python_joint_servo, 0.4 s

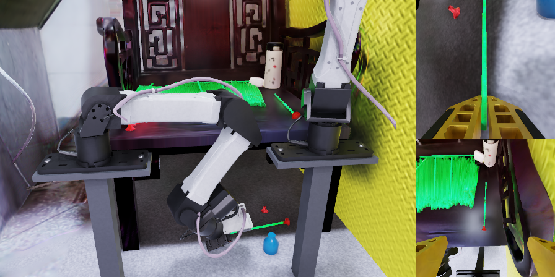R joints -14 76 98 -83 -6 -10, 274 -278 657, 50 -1 -87, -3 -100 -1, 94. L joints -75 187 57 78 -25 21, 149 -55 28, 56 -44 -70, -82 -18 -54, 4. Camera -581 75 638, 92 -10 -39, -11 -99 0
right.servo_j([-0.240, 1.326, 1.709, -1.445, -0.103, -0.178])
right.gripper.move(0.094)
left.servo_j([-1.318, 3.259, 0.999, 1.367, -0.439, 0.363])
left.gripper.move(0.004)

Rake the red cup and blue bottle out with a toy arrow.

left.servo_j([-1.317, 3.271, 0.951, 1.395, -0.283, 0.354])
left.gripper.move(0.000)
